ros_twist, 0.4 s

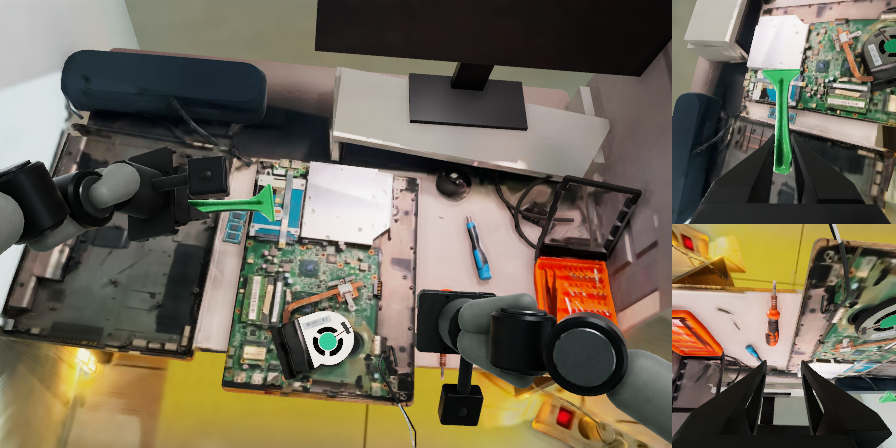R 375 -186 92, 41 -6 -91, 12 99 -1, 42. L 530 114 108, 20 -53 -82, -97 -3 -22, 20. Camera 171 19 783, 43 -10 -89, -8 -99 7

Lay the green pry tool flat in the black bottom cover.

right_twist: {linear: {x: -0.011, y: -0.022, z: -0.085}, angular: {x: 0.03, y: 0.06, z: -0.14}}
right_gripper: {position: 0.042}
left_twist: {linear: {x: 0.052, y: 0.165, z: -0.050}, angular: {x: -0.19, y: 0.24, z: 1.30}}
left_gripper: {position: 0.005}
